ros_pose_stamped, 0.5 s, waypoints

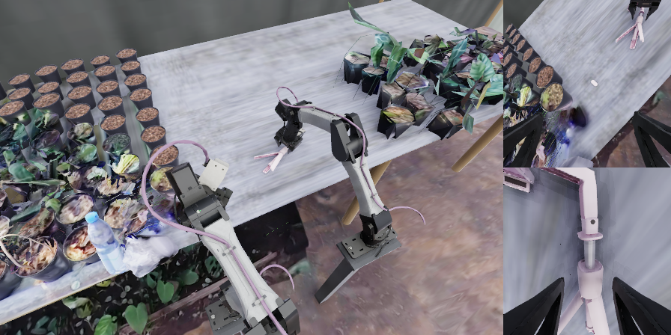R 498 -178 928, 15 8 -99, -89 -42 -17, 50. L 276 226 1188, 72 -30 -63, -62 -69 -38, 90. Camera -168 285 1821, 56 -25 -79, -42 -91 0
right_pose: {position: {x: 0.4979, y: -0.1784, z: 0.9285}, orientation: {x: -0.840, y: 0.535, z: -0.043, w: 0.072}}
right_gripper: {position: 0.0501}
left_pose: {position: {x: 0.2755, y: 0.2256, z: 1.1876}, orientation: {x: -0.811, y: 0.393, z: -0.432, w: 0.023}}
left_gripper: {position: 0.0896}

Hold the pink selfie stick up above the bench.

right_pose: {position: {x: 0.4976, y: -0.1758, z: 0.9089}, orientation: {x: -0.841, y: 0.535, z: -0.041, w: 0.070}}
right_gripper: {position: 0.0497}
left_pose: {position: {x: 0.2755, y: 0.2256, z: 1.1877}, orientation: {x: -0.811, y: 0.393, z: -0.432, w: 0.023}}
